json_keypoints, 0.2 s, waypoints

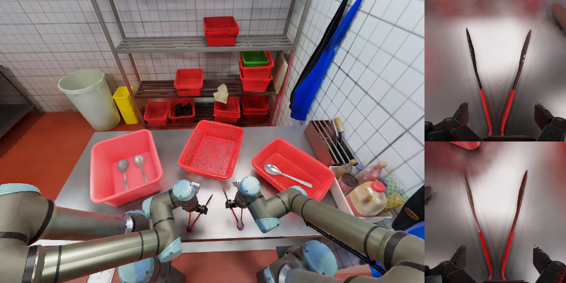R 254 -89 81, 14 0 -99, 5 -100 0, 87. L 245 145 83, 13 -5 -99, -32 -95 0, 88. Camera -94 53 986, 66 -1 -75, -3 -100 -1
{"right": {"points": [236.8, -89.4, 199.4, 251.0, -35.3, 80.5, 256.8, -142.6, 80.8]}, "left": {"points": [229.8, 150.8, 201.4, 227.9, 94.1, 82.7, 262.8, 195.9, 82.4]}}

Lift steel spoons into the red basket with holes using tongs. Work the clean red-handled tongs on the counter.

{"right": {"points": [243.6, -86.9, 166.1, 255.8, -32.6, 47.0, 263.7, -139.8, 47.4]}, "left": {"points": [234.8, 152.9, 167.3, 232.2, 96.5, 48.5, 268.3, 197.8, 48.3]}}
